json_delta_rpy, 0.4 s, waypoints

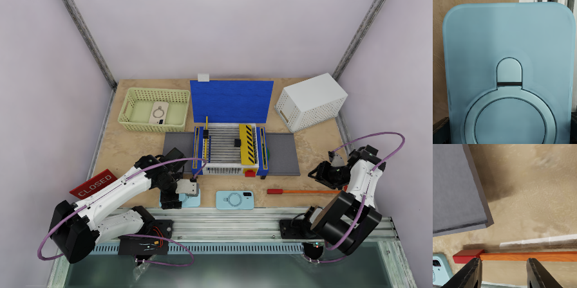R 175 -338 97, 29 39 -87, -31 -82 -48, 31. L 103 175 85, -7 -21 -97, -100 -4 8, 75. Camera -166 25 949, 50 1 -87, 0 -100 -1

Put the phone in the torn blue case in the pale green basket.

{"right": {"position": {"x": -11.9, "y": -64.9, "z": 9.6}, "rotation": {"roll": -16.2, "pitch": -6.3, "yaw": 11.0}, "grip": 0.36}, "left": {"position": {"x": 29.9, "y": 19.8, "z": 49.7}, "rotation": {"roll": -5.8, "pitch": -4.8, "yaw": 7.5}, "grip": 0.72}}
